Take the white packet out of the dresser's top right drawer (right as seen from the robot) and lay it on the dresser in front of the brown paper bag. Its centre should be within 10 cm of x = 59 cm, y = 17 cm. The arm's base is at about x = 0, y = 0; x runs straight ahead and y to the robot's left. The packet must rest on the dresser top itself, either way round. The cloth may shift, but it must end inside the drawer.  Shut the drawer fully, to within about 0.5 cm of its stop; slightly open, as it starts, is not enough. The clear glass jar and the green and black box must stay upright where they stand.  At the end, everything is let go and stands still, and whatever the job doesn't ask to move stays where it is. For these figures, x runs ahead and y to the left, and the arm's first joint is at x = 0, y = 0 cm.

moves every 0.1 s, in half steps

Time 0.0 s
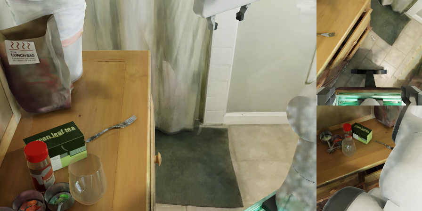C538 R544610474499600499581502559079e615544378

R491528502500492500500
R482558505500484500500
R469600508500474500500
R462634508499466498500
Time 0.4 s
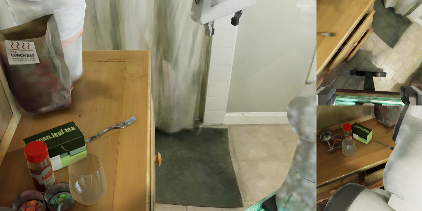C538 R541616476498600500576502565078e613543381

R459652507497460497500
R458658509497458497500
R457656511499458498500
R459654511499458498500
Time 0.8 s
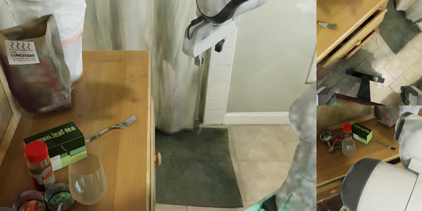C538 R534638477498600500562501578078e605538393

R459654513499458498500
R461654514497458495500
R461656514497458495500
R460658516497458495500
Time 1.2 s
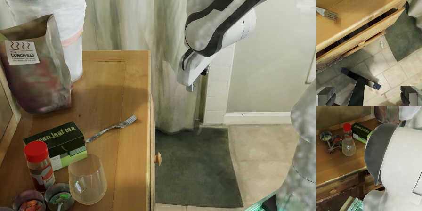C538 R528658478498600500546501589078e592536409

R458658517499458496500
R455658519499458496500
R452658522499458498500
R448658523498458499500
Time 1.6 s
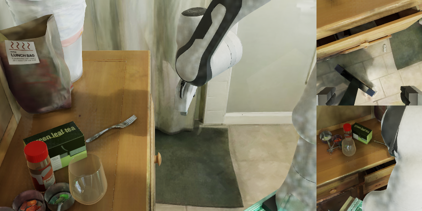C538 R523679479499600500527500596078e575540427

R444660522500462506500
R439662516501464513500
R438664514500470523500
R438664512498472529500
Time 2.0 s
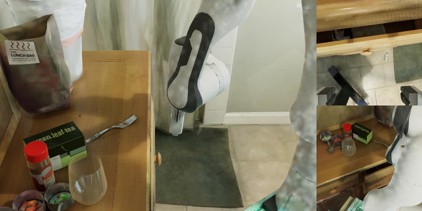C538 R514699480491600501510499600078e560553445

R438660512498478537500
R437656511499482541500
R440640508498484543500
R443628505499486541500
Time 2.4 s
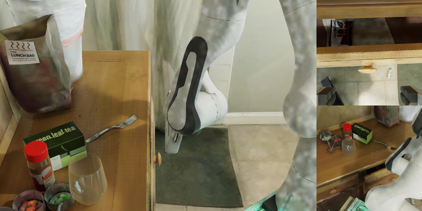C538 R507718481473596500500500600078e558573466

R455590504498490530500
R468556503499494518500
R477528502501496511500
R481510501502496507500
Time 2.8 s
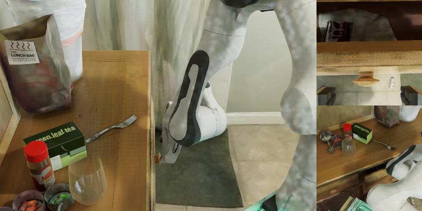C538 R504727482465594499499501600078e560586475

R484502498501496504500
R491504495
R495506496
R499506498
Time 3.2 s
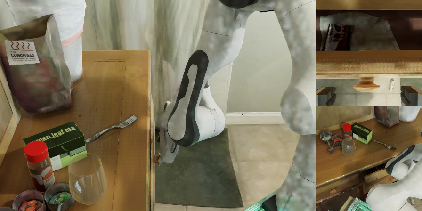C538 R502727482464593499497500600078e560586476

R501506498
R502504501
hold
hold
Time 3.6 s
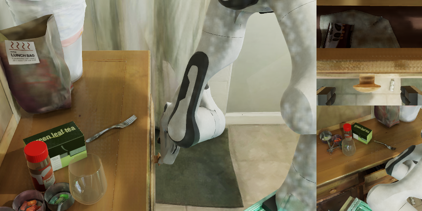C538 R502728482463593499497500600078e560587476

hold
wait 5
R497520497
R493540494
R490560493
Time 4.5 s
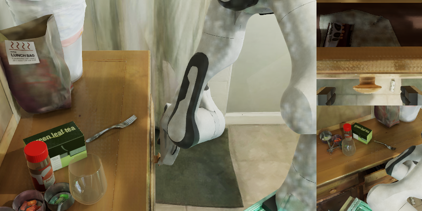C538 R502730481463593498497501600078e560589477

R486576492
R488562497
R494544500
R496524505
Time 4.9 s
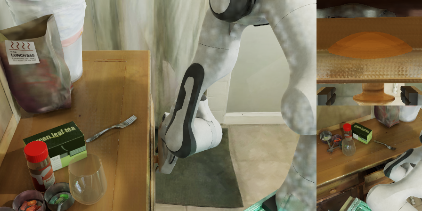C538 R500737480462593497497502600078e558597478

R500510508
R502506509
R502504507
R501504502
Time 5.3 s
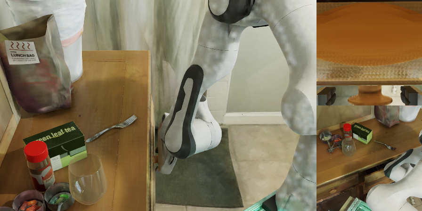C538 R500738481463593498497501600078e557597478

hold
hold
hold
R502498501499502502460
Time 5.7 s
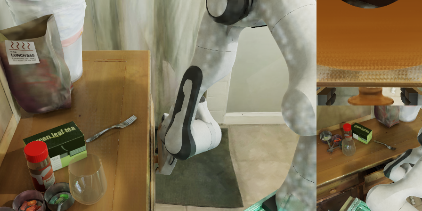C538 R500738480463593499496500600071e556598478

R502498501499504502460
R502498501498504501472
R500500500500500500500
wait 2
R500500500500500500514
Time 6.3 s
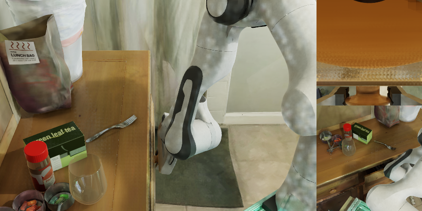C538 R500738481463593499496499600046e556598478

R500500500500500500532
R500500500500500500531
R500500500500500500511
hold
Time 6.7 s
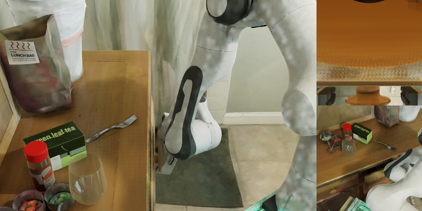C538 R500738481463593499496499600078e556597478

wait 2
R513470499
R525442501
R561412498499500496500
R595388494499500489500
R630384487497500482500
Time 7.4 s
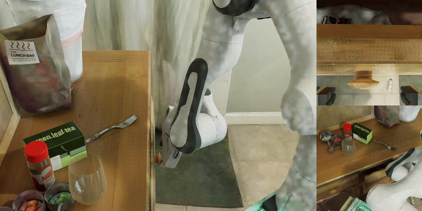C538 R506731483464593501497497600078e560589477

R653390481496500478500
R665398474495498474500
R668404471494498471500
R664404465494498471495
